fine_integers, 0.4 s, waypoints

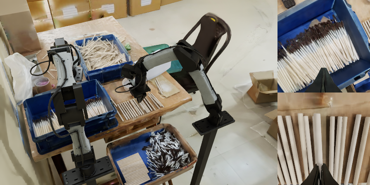R 300 -48 43, 2 5 -100, 4 -100 -5, 5. L 314 268 271, 36 -17 -91, -43 -90 0, 0. Camera -587 363 981, 68 -31 -67, -42 -91 0
29990,-4829,4345,-30915,-599,-338,536,31418,26805,27129,29160,-6551,6148,0

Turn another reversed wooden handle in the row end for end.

30005,-4908,3051,-31175,-581,-305,0,31400,26782,27134,29162,-6535,6133,0
